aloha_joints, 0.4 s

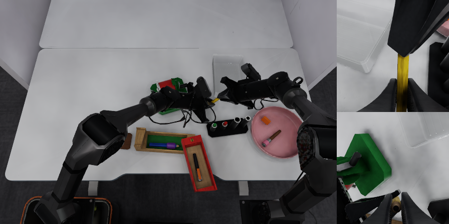R joints -1 108 -66 49 48 -12, 397 -197 120, 25 58 -78, -31 -71 -63, 9. L joints -39 136 -96 -78 26 96, 386 -159 85, 23 -76 -61, -95 -30 3, 10. Camera -4 -4 876, 41 0 -91, 0 -100 0
[-0.674, 2.380, -1.671, -1.356, 0.452, 1.667, 0.10, -0.024, 1.893, -1.160, 0.860, 0.843, -0.207, 0.09]

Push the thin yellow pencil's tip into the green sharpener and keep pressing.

[-0.674, 2.380, -1.671, -1.355, 0.452, 1.666, 0.00, -0.024, 1.893, -1.160, 0.860, 0.843, -0.207, 0.04]
